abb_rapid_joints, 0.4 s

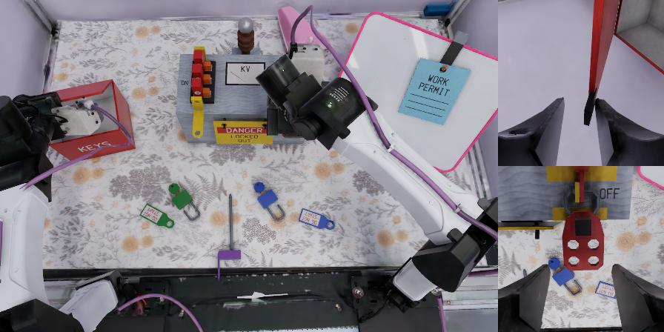R joints 41 103 103 -65 22 38, 331 -73 220, 54 -2 -84, -3 -100 0, 61. L joints 18 73 53 -12 5 93, 378 456 232, 83 19 -52, -50 -12 -86, 28. Camera 22 27 893, 31 -1 -95, -3 -100 0
T_ROB_R: MoveAbsJ [40.9,103.1,103.3,-65.1,21.7,38.1], vmax, fine, tool0;
T_ROB_R: g_MoveTo 61.4;
T_ROB_L: MoveAbsJ [18.3,72.8,53.5,-11.8,4.6,92.8], vmax, fine, tool0;
T_ROB_L: g_MoveTo 28.5;

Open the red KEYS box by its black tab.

T_ROB_L: MoveAbsJ [17.2,86.2,76.8,-33.5,3.6,92.7], vmax, fine, tool0;
T_ROB_L: g_MoveTo 28.0;
